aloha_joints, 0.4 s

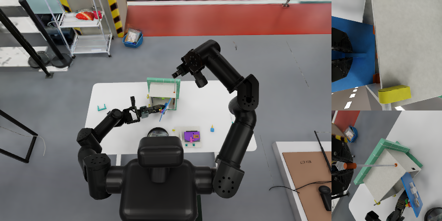R joints -115 -26 89 -66 76 -75 1, 603 -73 381, 37 33 -87, -66 75 0, 12. L joints -47 35 -63 -62 118 39 -26, 534 1 123, 35 -93 -13, -8 -17 98, 8. Camera -122 -30 1256, 49 1 -87, 1 -100 -1
[-0.822, 0.606, -1.092, -1.083, 2.055, 0.680, -0.459, 0.09, -2.000, -0.459, 1.558, -1.150, 1.333, -1.313, 0.013, 0.12]

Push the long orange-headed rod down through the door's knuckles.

[-0.857, 0.470, -1.127, -0.810, 2.058, 0.786, -0.672, 0.00, -2.000, -0.459, 1.558, -1.150, 1.333, -1.313, 0.013, 0.00]
